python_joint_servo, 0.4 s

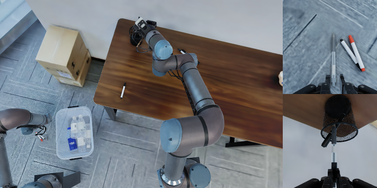R joints 92 -62 86 -177 -78 -6, 824 -185 934, 86 25 -44, -28 96 0, 8. L joints 107 2 81 -160 -90 0, 451 684 59, -20 -6 -98, -29 96 0, 20. Camera 138 -74 1854, 28 -8 -96, -10 -99 5
right.servo_j([1.614, -1.086, 1.510, -3.086, -1.357, -0.098])
right.gripper.move(0.008)
left.servo_j([1.859, 0.043, 1.410, -2.800, -1.569, 0.005])
left.gripper.move(0.020)

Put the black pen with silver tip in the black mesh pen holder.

right.servo_j([1.613, -1.021, 1.577, -3.228, -1.356, -0.099])
right.gripper.move(0.000)
left.servo_j([1.859, 0.143, 1.275, -2.725, -1.572, 0.005])
